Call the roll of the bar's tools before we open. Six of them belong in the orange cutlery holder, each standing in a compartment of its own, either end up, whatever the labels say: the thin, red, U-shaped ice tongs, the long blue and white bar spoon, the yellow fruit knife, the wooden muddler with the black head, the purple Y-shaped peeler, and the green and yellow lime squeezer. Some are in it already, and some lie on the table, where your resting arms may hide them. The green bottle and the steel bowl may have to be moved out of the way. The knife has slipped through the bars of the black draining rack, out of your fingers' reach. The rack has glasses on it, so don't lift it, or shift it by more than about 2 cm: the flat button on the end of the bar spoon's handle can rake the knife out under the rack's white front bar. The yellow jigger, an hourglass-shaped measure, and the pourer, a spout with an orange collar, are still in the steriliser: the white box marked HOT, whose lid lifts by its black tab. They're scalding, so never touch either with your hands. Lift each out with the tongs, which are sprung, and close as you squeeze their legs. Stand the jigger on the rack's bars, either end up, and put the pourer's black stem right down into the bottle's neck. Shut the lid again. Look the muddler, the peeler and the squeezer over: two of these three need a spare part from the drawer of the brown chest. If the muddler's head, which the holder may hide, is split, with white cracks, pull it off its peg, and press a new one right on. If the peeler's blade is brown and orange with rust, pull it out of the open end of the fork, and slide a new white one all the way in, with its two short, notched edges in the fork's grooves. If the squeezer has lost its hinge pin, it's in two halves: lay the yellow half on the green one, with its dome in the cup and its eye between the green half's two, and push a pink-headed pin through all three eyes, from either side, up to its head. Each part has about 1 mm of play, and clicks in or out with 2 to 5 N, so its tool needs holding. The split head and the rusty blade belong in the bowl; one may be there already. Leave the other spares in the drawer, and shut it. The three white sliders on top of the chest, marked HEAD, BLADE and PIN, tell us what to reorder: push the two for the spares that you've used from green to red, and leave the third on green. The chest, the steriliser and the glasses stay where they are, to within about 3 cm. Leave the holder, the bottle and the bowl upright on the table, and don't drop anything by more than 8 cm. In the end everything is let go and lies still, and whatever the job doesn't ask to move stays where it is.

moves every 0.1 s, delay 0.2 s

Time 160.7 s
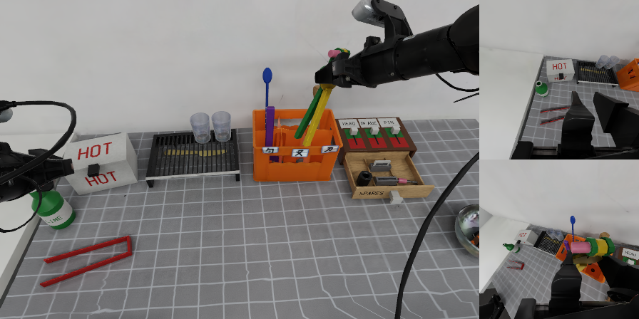C548 R533578364442557558581534548048 L422584320490566574599500513030

R508502508511492490490 L499498501
R508502508510493491490 L500498501
R509503508511492490490
R508504508508494492490
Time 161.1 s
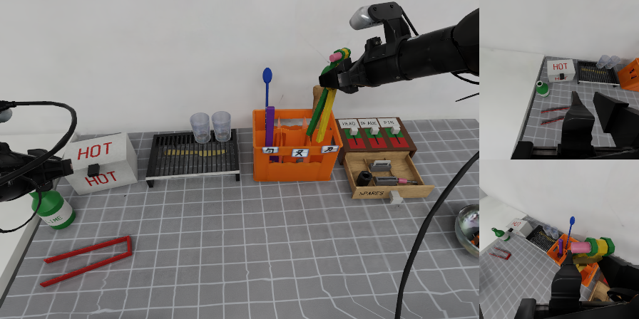C548 R535579365442557558577515562048 L421584320490566574599501513030

R508504507506496494490
R507505507505497495490
R505504506503499497490
R504504505
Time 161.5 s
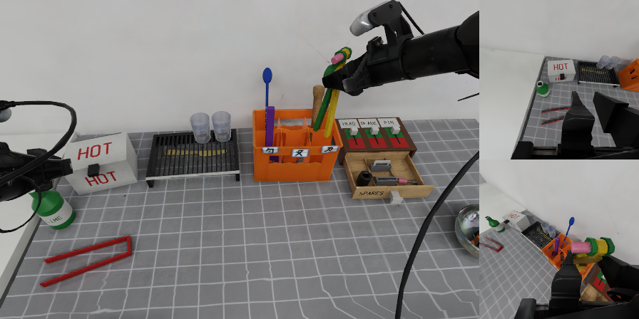C548 R537579366442557559573503569048 L421584320489566575599501513030

R504504505
R504504504
R503504504
R503504504
R502502503
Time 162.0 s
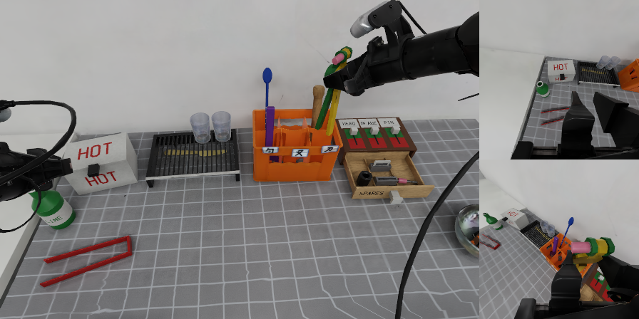C548 R537579367443557559572500569048 L421584320489566575599501513030

hold
hold
hold
hold
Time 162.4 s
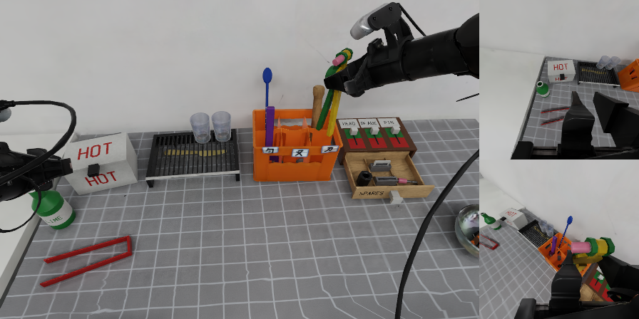C548 R538580367443557559572501569048 L421584320489566575599501513030

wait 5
R499505500
R499512500
R498526500500499500490
R498539499
R498533499
R498535499
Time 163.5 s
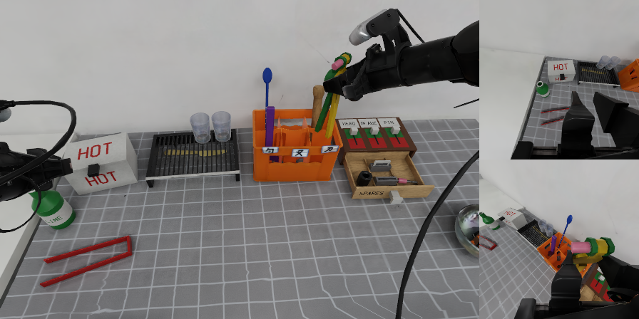C548 R538584368443556560573500569048 L421584320489566575599501513030

R497537499500498499490
R497531499
R496531499
R496529499498498500490
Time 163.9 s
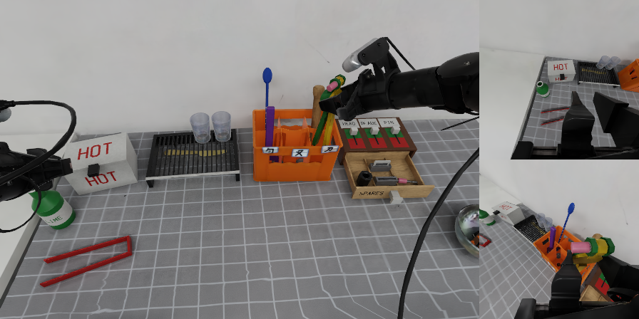C548 R538595368443556560572500569048 L421584320489566575599501513030

R496522498
R496520498497498500490
R496519499497498500490
R496515498497498500490
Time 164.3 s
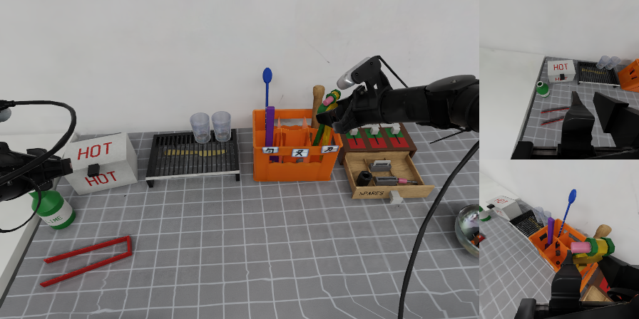C548 R538603369443557559572500569048 L421584320489566575599501513030

R496514498497498500490
R496513498497498501490
R496512499497498501490
R496510499498498501490
